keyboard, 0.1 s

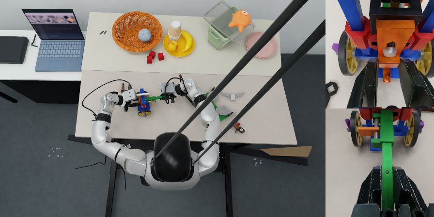R 2 966 374, -75 65 -12, -16 0 99, 11. L -118 981 354, 74 66 15, 19 1 -98, 22. Camera 1046, 1 95 31, 100 -1 0

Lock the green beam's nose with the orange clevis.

R> d1 w1 x11 L> x22
